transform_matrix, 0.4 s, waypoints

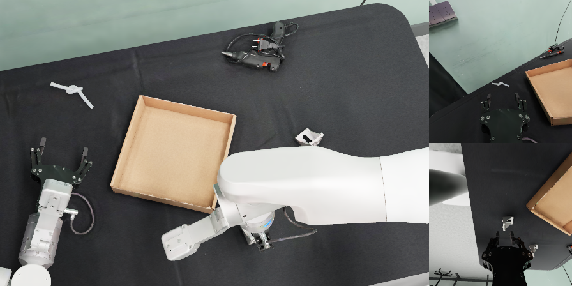R 354 -75 85, 1 -12 -99, 99 13 0, 31. L 578 244 79, 95 -28 -13, -31 -89 -34, 70. Camera 173 42 976, 37 -8 -92, -21 -98 0
right matrix: -0.128 0.992 0.013 0.354 0.984 0.129 -0.121 -0.075 -0.122 -0.003 -0.993 0.085; gripper: 0.031
left matrix: 0.018 -0.306 0.952 0.578 -0.364 -0.889 -0.279 0.244 0.931 -0.342 -0.127 0.079; gripper: 0.070

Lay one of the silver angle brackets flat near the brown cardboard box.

right matrix: -0.166 0.986 0.030 0.352 0.970 0.169 -0.174 -0.072 -0.176 0.000 -0.984 0.087; gripper: 0.030
